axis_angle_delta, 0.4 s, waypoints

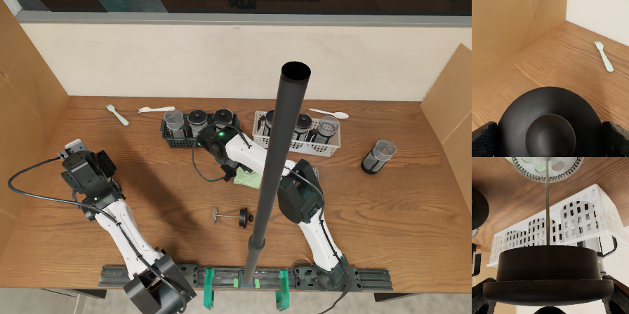R 379 -17 156, 51 -50 -70, 74 67 6, 71. L 261 473 261, 68 58 -44, 65 -76 0, 71. Camera -153 43 979, 53 0 -85, 2 -100 1

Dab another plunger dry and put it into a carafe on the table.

right position: 0.1 -0.1 0.1; rotation: -0.84 -0.46 0.28 1.6; gripper: 3.0
left position: 1.5 1.1 -6.3; rotation: -0.66 0.75 -0.05 10.6; gripper: 3.1
